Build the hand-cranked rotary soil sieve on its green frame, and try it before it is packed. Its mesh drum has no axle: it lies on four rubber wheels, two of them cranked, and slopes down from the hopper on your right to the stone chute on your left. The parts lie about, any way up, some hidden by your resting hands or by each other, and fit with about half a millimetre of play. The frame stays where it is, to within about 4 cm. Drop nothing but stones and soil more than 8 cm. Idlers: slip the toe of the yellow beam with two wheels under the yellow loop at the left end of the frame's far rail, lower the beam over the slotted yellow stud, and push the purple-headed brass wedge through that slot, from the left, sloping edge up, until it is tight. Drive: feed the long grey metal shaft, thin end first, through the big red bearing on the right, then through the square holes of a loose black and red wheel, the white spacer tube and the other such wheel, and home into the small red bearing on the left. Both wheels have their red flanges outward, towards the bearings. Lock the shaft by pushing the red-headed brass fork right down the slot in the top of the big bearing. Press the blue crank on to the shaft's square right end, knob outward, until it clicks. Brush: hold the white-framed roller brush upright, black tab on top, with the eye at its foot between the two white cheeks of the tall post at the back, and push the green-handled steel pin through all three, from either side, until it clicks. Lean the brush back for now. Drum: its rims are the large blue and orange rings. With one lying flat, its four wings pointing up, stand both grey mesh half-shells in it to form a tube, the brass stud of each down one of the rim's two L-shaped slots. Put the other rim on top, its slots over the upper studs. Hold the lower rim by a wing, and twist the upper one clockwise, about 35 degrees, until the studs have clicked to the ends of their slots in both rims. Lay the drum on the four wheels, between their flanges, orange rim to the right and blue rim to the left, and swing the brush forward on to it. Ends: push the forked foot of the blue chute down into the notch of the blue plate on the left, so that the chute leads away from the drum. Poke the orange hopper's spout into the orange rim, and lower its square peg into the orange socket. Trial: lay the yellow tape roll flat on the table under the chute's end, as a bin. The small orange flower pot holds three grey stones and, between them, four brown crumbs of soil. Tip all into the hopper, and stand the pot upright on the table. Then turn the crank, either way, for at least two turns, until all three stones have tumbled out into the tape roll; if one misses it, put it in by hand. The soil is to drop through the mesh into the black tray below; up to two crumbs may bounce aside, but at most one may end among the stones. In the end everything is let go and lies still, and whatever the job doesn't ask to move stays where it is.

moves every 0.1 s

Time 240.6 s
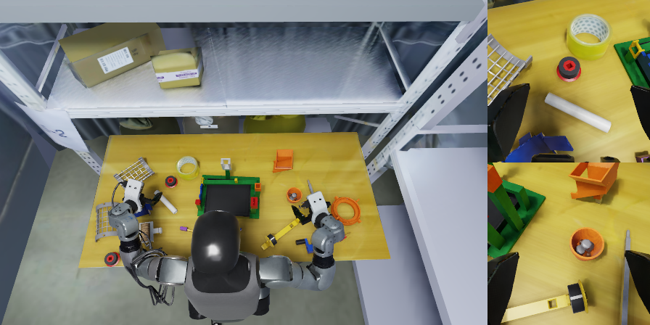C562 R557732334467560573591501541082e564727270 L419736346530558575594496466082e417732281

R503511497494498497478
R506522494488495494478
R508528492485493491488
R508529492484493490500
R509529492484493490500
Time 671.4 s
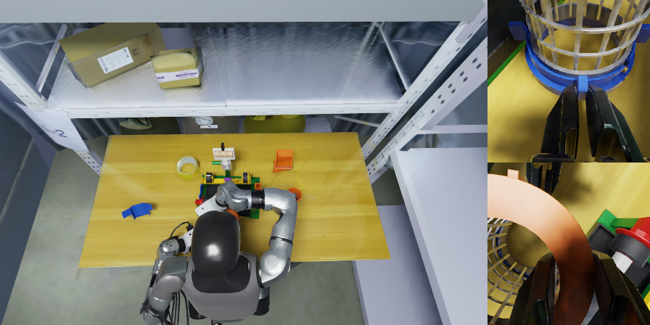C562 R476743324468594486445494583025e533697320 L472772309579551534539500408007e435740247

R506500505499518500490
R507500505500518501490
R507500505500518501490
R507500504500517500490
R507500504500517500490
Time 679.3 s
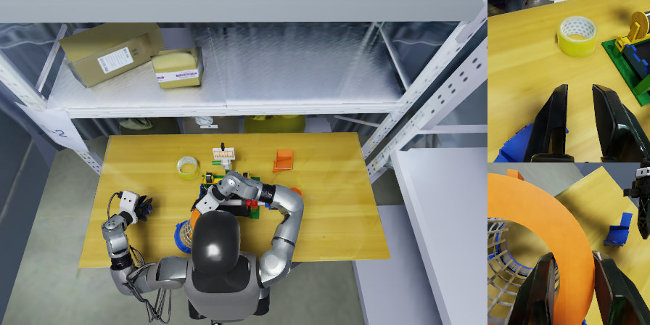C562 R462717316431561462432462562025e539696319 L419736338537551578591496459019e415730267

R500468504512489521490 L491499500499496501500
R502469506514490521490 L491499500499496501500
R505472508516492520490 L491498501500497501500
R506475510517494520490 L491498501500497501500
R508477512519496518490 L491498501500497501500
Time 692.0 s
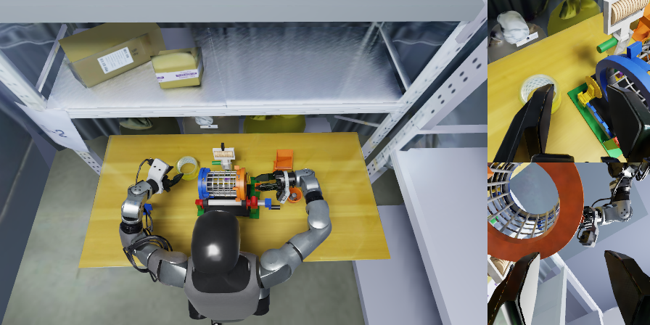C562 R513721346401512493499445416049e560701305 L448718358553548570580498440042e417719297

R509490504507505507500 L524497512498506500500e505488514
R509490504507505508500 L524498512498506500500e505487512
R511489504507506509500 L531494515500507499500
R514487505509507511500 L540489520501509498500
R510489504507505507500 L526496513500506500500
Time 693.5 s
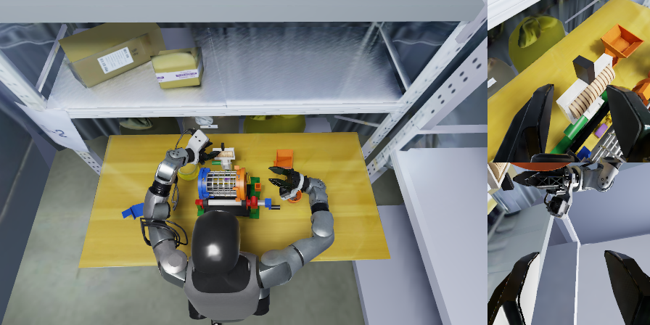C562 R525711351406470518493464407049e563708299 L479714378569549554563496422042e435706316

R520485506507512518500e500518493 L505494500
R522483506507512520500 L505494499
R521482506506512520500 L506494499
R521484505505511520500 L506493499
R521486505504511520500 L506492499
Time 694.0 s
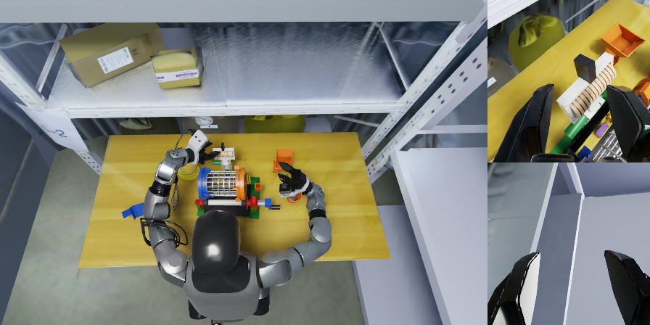C562 R534706354423443530487467406049e563715297 L479714378569549554563496423042e434706316

R520486504503510521500 L506492499
R519488504501510522500 L506492499
R519489503500509522500 L506492499
R518490502499508522500 L506492499
R518491502498507522500 L506492499
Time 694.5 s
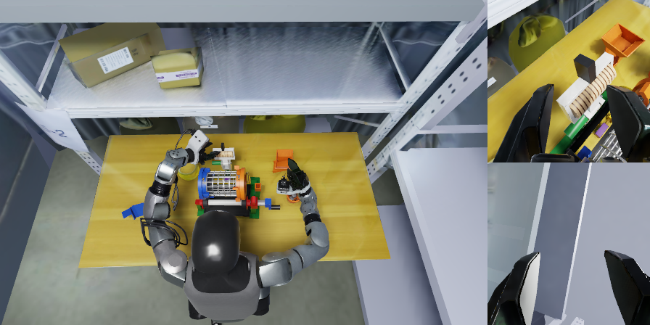C562 R541702357450423541485461409049e562720294 L479714378569549553563496422042e435706316

R517492502497506522500e497516489 L506492499
R517493501496506522500e497516488 L505493499
R515492500496505521500 L503496499
R513491499495503520500 L502498500
R514495500494502521500 L502498500
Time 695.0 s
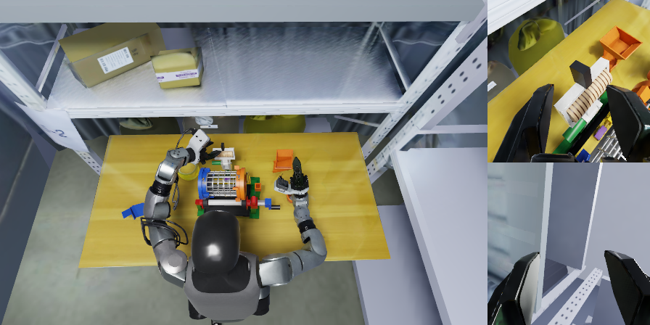C562 R548700358481417552493449415049e561726289 L480713378569548554562497422042e435706316

R513497499493502521500 L501498500
R512498499492501521500 L501498500
R511499498491500521500 L501498500
R510500498491499520500
R509501497490498520500
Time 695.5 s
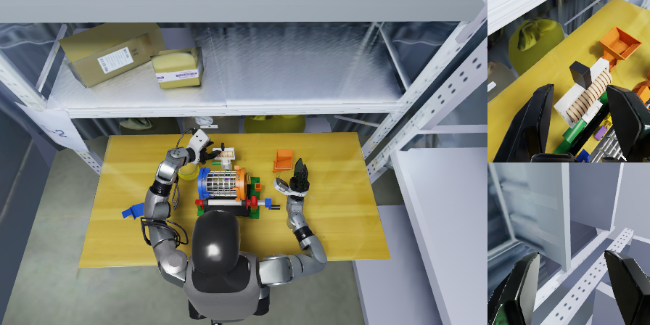C562 R554701358508424565509436424049e561728284 L480712378570548554562497422042e435705316

R508502497490497520500
R507502496489497519500
R506503496489496519500
R505504496489496518500
R505504495489495518500
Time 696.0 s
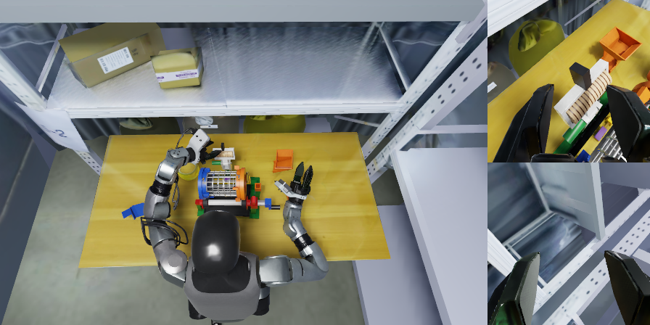C562 R557704358525444579532428439049e562729279 L480712378570548554562497422042e435705317

R504505495488494517500
R503506494488493517500
R502506494488493516500e499502485
R502507494488493516500e499502485
R502506493488493516500
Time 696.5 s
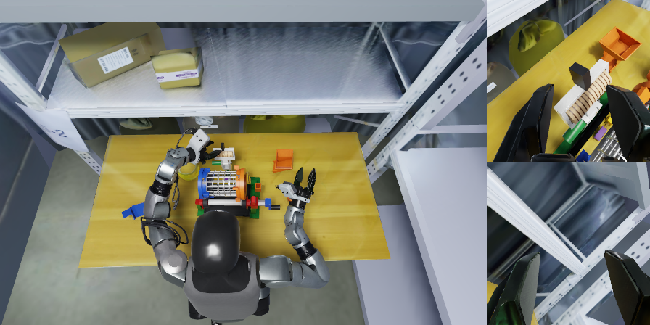C562 R559709356528470591557429459049e563729273 L480712378570548554562497422042e435705317

R502508493487492515500
R501509493487491515500
R501510493487491515500
R500510492488491515500
R500512492487491515500
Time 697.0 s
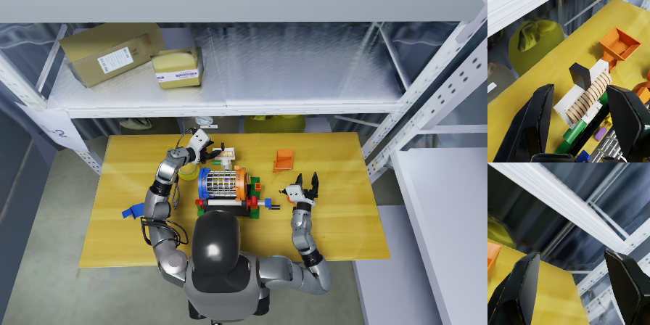C562 R560715354520497598577438483049e564728268 L480712378570548554562497422042e435705317

R500513492487491514500
R500514491486490514500
R500515491486490514500
R501515491486491514500
R500515491486490513500
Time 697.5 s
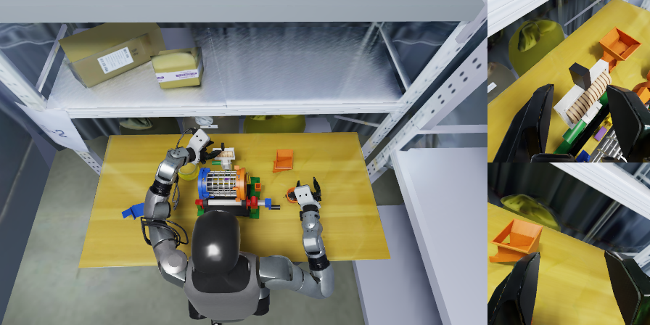C562 R560721351502521598590457507049e564726265 L480712378570548554562497422042e435705317

R500517490486490513500
R501517490486490513500
R501517490486490513500
R501518490485490513500
R501517491486490512500
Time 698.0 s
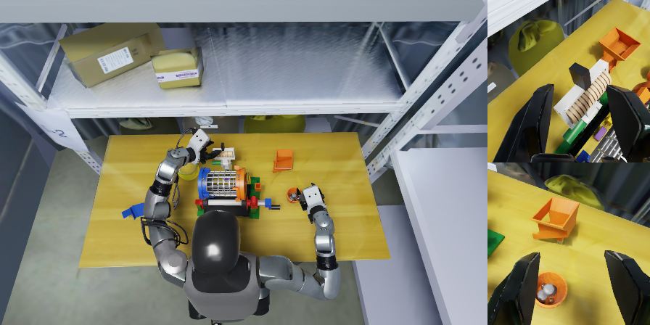C562 R559728347480540589593480529049e566723264 L480712378570548554562497422042e435705317

R501515492488491510500
R501512492491493508500
R501508494494496505500
R500508495495497504500
R500508495495496504500
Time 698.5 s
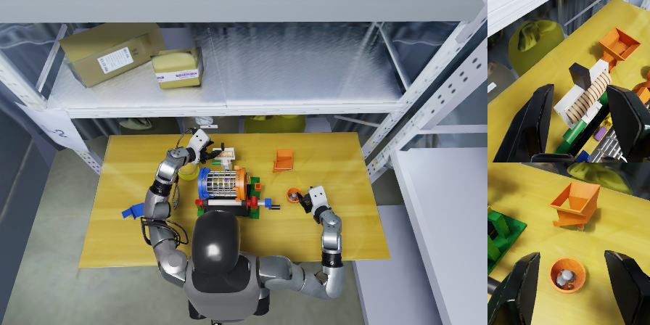C562 R559732345468547583592495538049e568720264 L480712378570548554562497422042e435705317

R499508495494495504500
R500508495494495504500
R500508495494495504500
R500506496496497502500
R500503498498498500500
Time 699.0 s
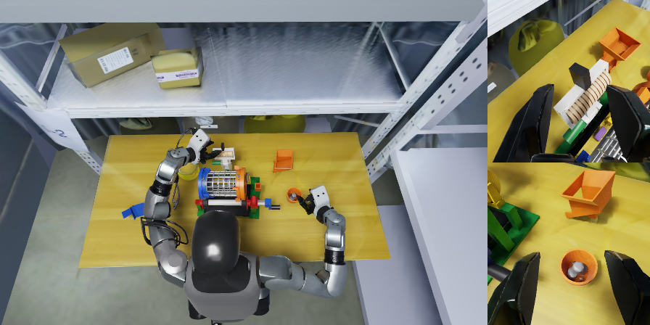C562 R559735344460550577590504544049e568719265 L480712378570548554562497422042e435705317

R500502498
R501501498
R501501498
R501502498
R501502498
R502501498
R502501498
R502501498
R501501498
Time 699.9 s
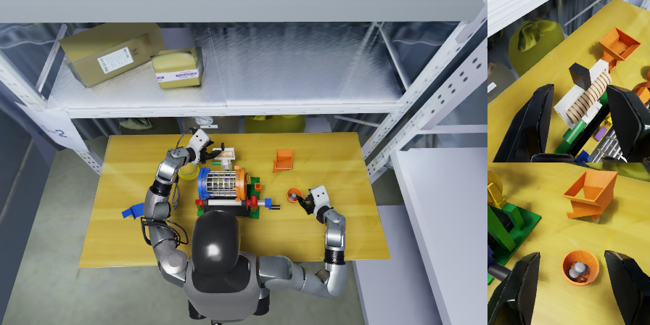C562 R559735344460550577590504544049e568719265 L480712378570548554562497422042e435705317

R501501498
hold
hold
L508505505
L515510510
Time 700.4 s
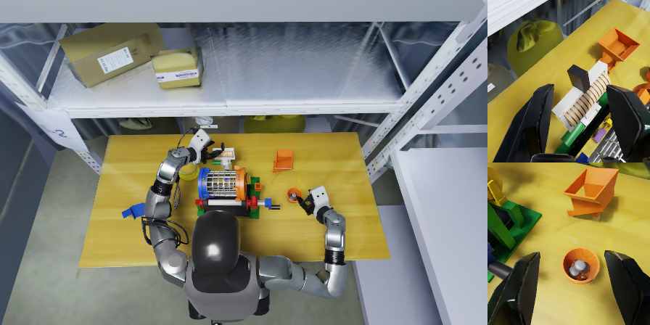C562 R559736343460551576589504544049e569718265 L483713378570548553561497421042e436706317

L518513514
L515514516
L508509502501499502483
L500504487502500503483
L497500475502501502491
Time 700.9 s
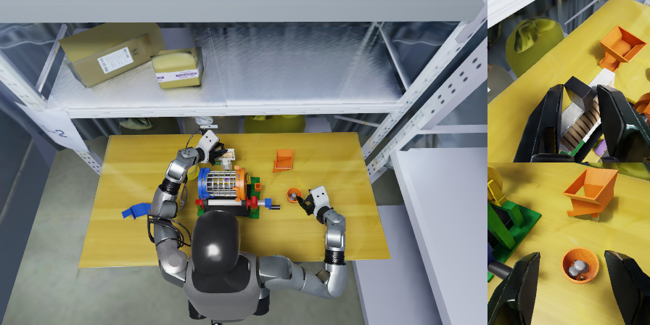C562 R559735343460551576589504545049e569718265 L487717379569549554562499421026e439708318

L499499470502503501500
L500502470503503501500
L500504471503502502500
L501502481
L500503484502501501500
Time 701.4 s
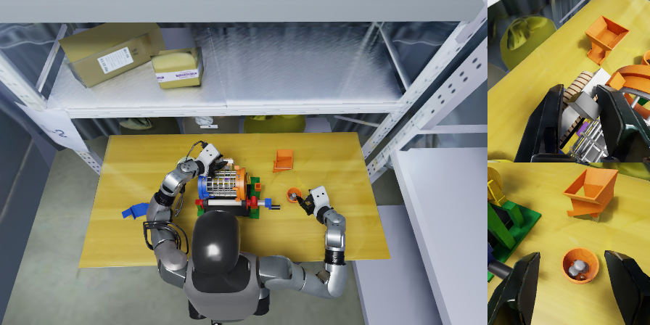C562 R559735343460551576589504545049e569718265 L488719368569548553559503420026e434714315

L498506486
L498508484501501501500
L498504490
L498504492
L498505493501500500500
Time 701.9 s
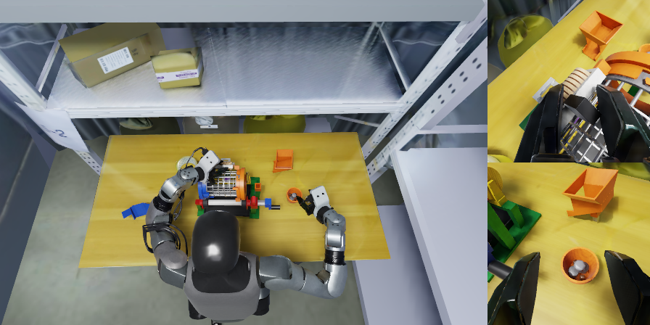C562 R559735343460551576589504545049e569718265 L488721363570548553558505419026e433718313

L498506492
L498505492
L498506491500501501500e492501495
L498506491e491500495
L500506492
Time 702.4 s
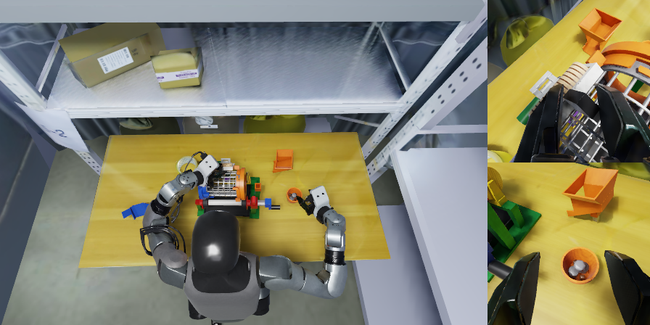C562 R559735343460551576589504545049e569718265 L487722361569547555559508419026e431719311

L501506494
L501506495
L501506495497502500500
L501506495497502501500
L501506495497502501500
L501506495497502500500
L501506495497502500500
L501505495
L501506495497502500500
L501506495497502500500
L501506495497502500500
L501506495497502500500
L501506495497502500500
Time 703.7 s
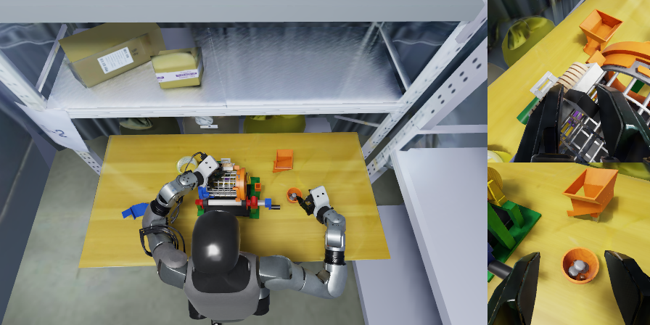C562 R559735343460551576589504545049e569718265 L487722361569546556559508420026e430719311

L501506495
L501505495
L501505496
L501503498
hold
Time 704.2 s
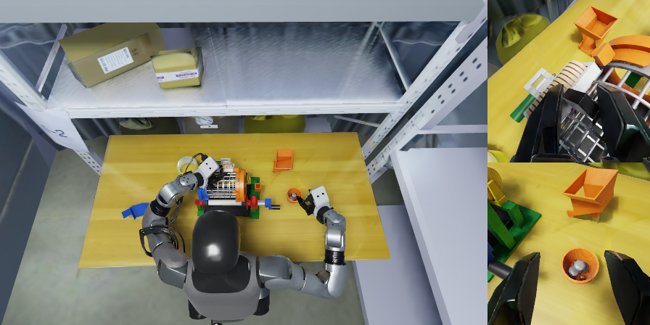C562 R559735343460551576589504545049e569718265 L487723360570548553557506418026e430720310

hold
hold
hold
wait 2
L498499500500500501510
L497498499500500501510
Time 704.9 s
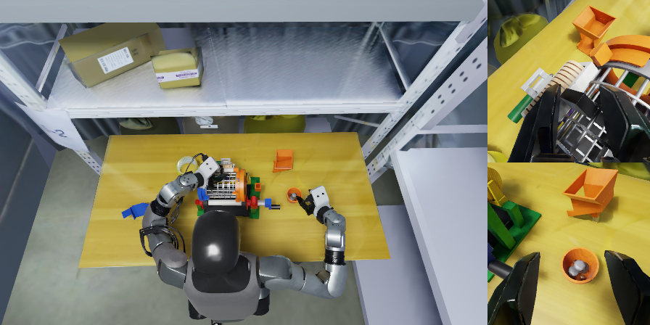C562 R559735343460551576589504545049e569718265 L488723359571548552556506418033e430719310

L495496500499500500506
L493494501
L484486494
L477479487501497500500
L471468502504493502500e481475494
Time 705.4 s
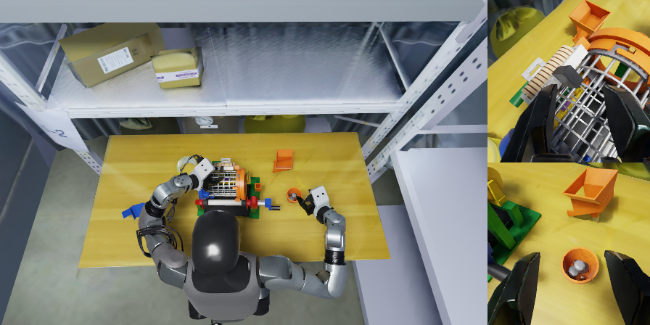C562 R559735343460551576589504545049e569718265 L483720355570551550556504417036e427717309

L469462521507488503500e484466497
L465471528509482503493
L466485521508480503493
L463492514510479504500
L463492510512478505500e485499486
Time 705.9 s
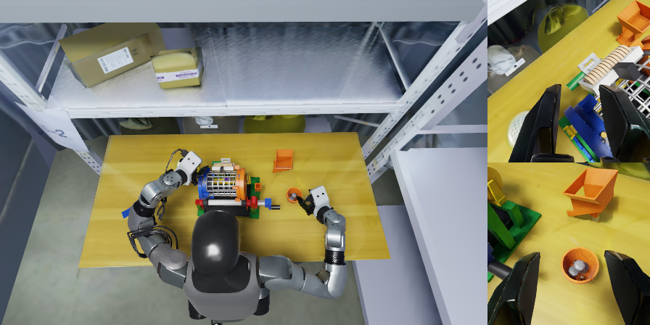C562 R559735343460551576589504545049e569718265 L468714362550551570574517435030e422711307

L463495507512478506500e482500482
L467496504512479505500
L470501501512479504500
L467500500513478504500
L467500498514478505500
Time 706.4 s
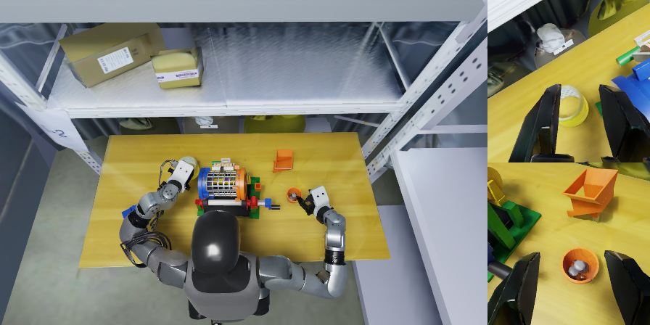C562 R559735343460551576589504545049e569718265 L454719361521546587587532462030e417715299

L466500496514478505500
L467502494514478505500
L466503493515477505500
L466505492515477506500
L466506491515477506500
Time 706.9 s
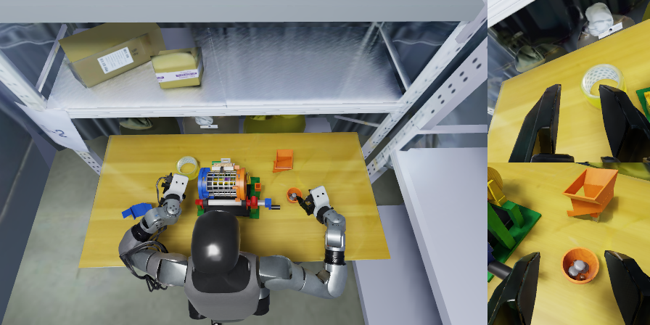C562 R559735343460551576589504545049e569718265 L441727356489535593590544494030e416723289

L466507489515477507500
L466510487515477507500
L468512485515478508500
L469513484515479508500
L479505489512485506500
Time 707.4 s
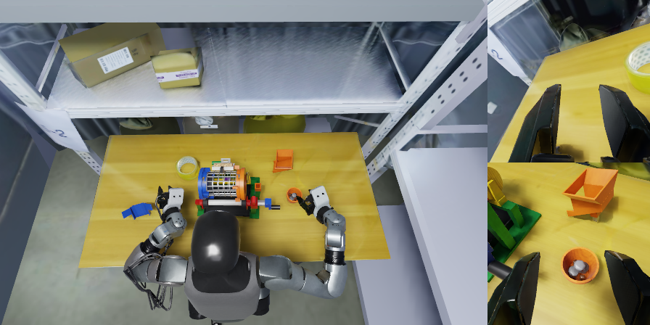C562 R559735343460551576589504545049e569718265 L429737349459521589582551526030e418734278

L480506488511486506500
L479513484511484506500
L480515483510485506500
L483514482510487506500
L484517480509487506500
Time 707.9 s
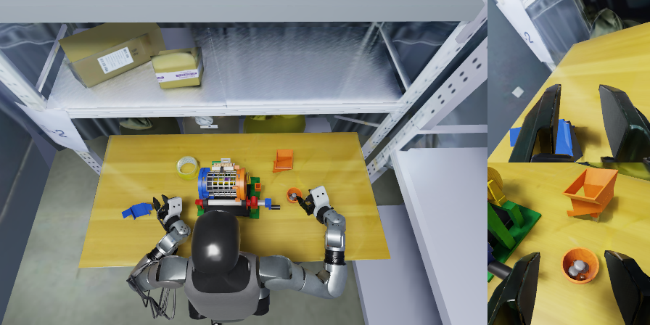C562 R559735343460551576589504545049e569718265 L423747341440510580571553547030e422738270

L484521477509487506500
L489511485508491505500e514511482
L493509486507494504500e515510481
L495508486506496503500
L495509486505497504500
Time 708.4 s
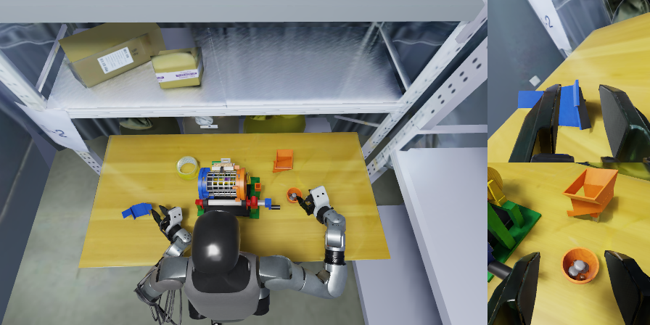C562 R559735343460551576589504545049e569718265 L419756334431503572563553558030e428743262

L497507488504498503500
L498506489504497503500e510504488
L498504490504498502500e512504488
L498502492504498503500
L497498495504499503500
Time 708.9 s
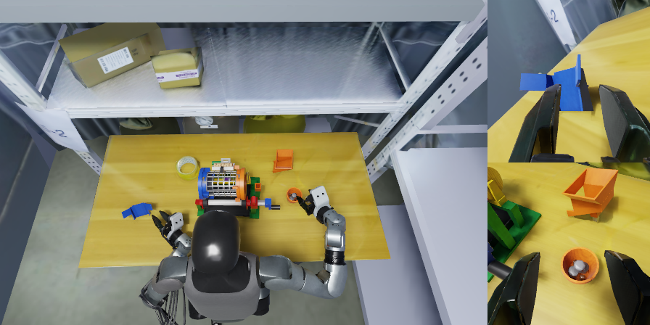C562 R559735343460551576589504545049e569718265 L419760330428501570560552561030e432744259

L497499497503500502500
L497500499
L497501500e505502497
L497501501e506503497
L497498500502500502500
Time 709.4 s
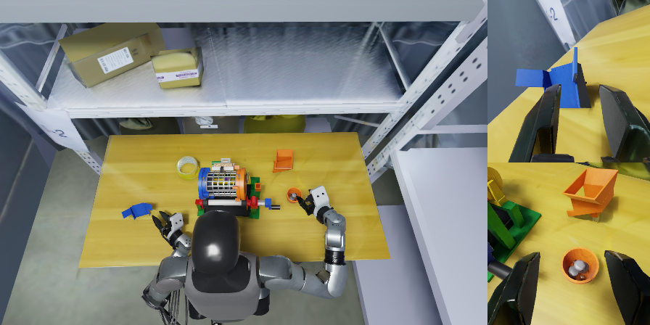C562 R559735343460551576589504545049e569718265 L418763331428500570560552561030e434745259

L497496499502500502500
L499495499
L499495498
L499495498
L499495498
L499495498
L500495498
L500495498
L499495498
L499496498
L500495498
L499495498
L494495504
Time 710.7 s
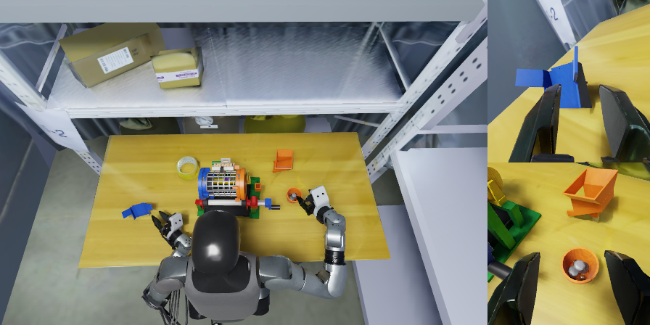C562 R559735343460551576589504545049e569718265 L418763331428500570560552561030e434745259

L489494510
L485495513
L486495511
L488496509
L492495505
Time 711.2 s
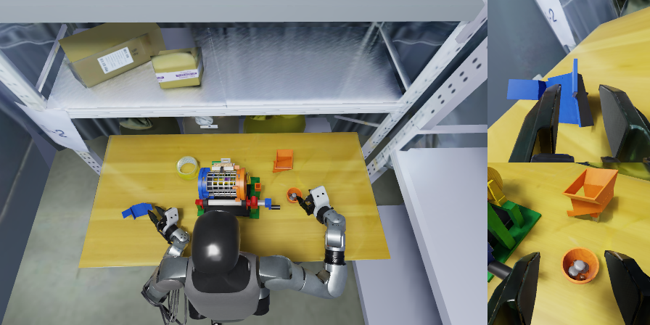C562 R559735343460551576589504545049e569718265 L413762336429500570560552561030e433745262

L493495503502499502500
L493494504503500502500
L492494505503500502500
L492494505
L492494505
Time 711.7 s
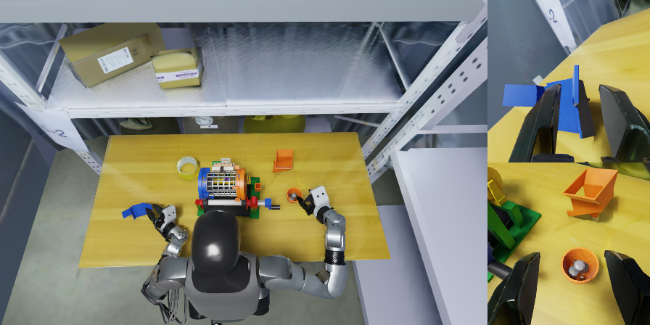C562 R559735343460551576589504545049e569718265 L411762338428500570559552561030e432745264

L494494504
L495495501
L497494500
L498494499
L498494499
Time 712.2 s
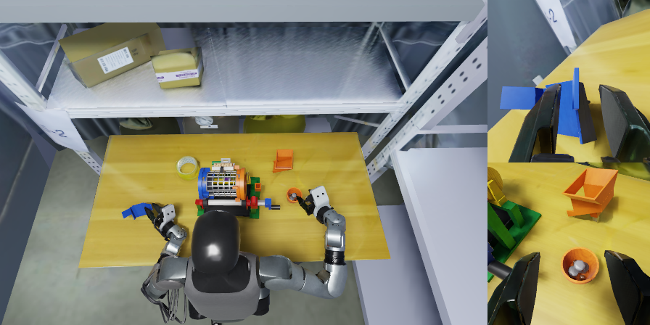C562 R559735343460551576589504545049e569718265 L410763339428500570559552561030e432745265

L498494499
L498494499
L498494499
L498494499
L498495499
L499496500
L500497500
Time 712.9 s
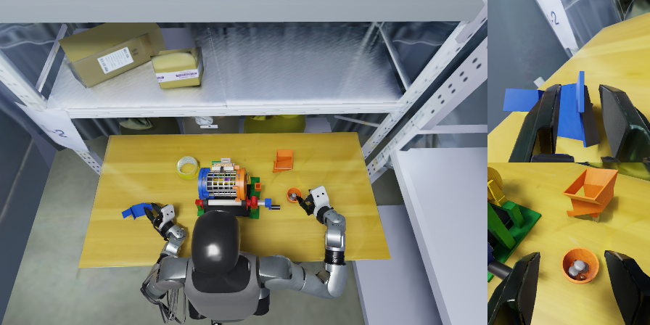C562 R559735343460551576589504545049e569718265 L409762339428498570559552562030e431745265

L500498500
L500498500
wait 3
L500498500500500500471
L500499500500500500471
L500500500500500500486
hold
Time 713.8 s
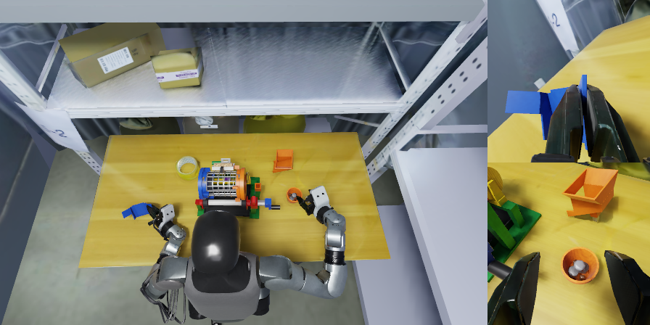C562 R559735343460551576589504545049e569718265 L409761339428497570559551562003e431745265

hold
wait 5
L500486500
L500472500
L503457512498504497498
L507451524495507494498
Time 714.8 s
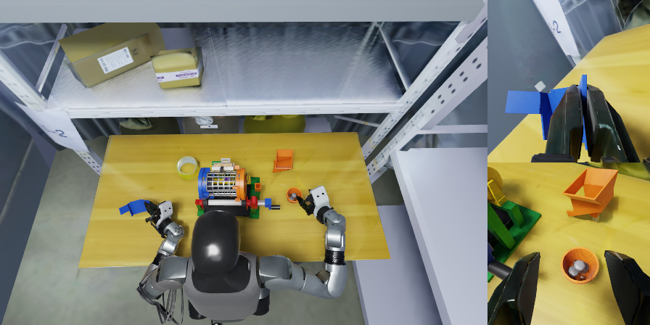C562 R559735343460551576589504545049e569718265 L410751342430500572561552560003e428743265

L512457527493512491498
L514466522491515489498
L514474517490517489498
L515476515491517488498
L516479512493518488498e492491516
